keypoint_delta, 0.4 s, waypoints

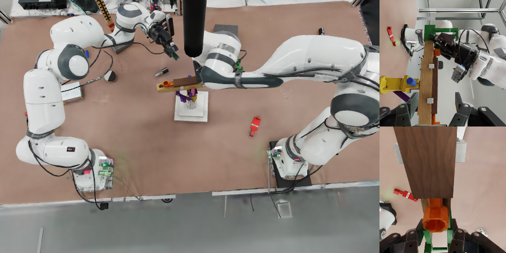R 176 873 504, 49 86 9, -18 0 98, 43. L -65 843 609, 64 -1 -77, 0 -100 1, 60. Camera 1164, 0 96 29, 100 0 0

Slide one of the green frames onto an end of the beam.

R484501498493501538507501460 L500500500500505500500496500
